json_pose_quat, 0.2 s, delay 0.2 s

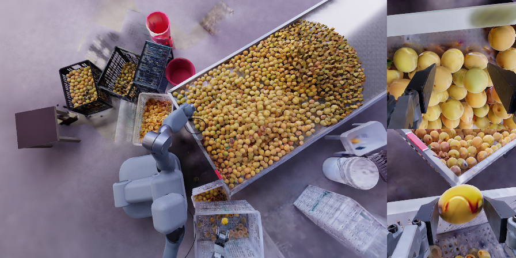R 331 -269 212, 46 64 -61, 89 -36 29, 47. L 217 544 101, 7 4 -100, -28 96 2, 58. Camera 197 291 1417, 3 11 -99, 98 -18 1
{"right": {"position": [0.331, -0.269, 0.212], "rotation": [0.125, -0.708, -0.551, -0.424], "gripper": 0.047}, "left": {"position": [0.217, 0.544, 0.101], "rotation": [0.036, -0.141, 0.989, 0.014], "gripper": 0.058}}

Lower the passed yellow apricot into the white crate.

{"right": {"position": [0.315, -0.372, 0.186], "rotation": [0.084, -0.762, -0.510, -0.390], "gripper": 0.043}, "left": {"position": [0.191, 0.600, 0.089], "rotation": [-0.010, -0.168, 0.984, 0.050], "gripper": 0.059}}
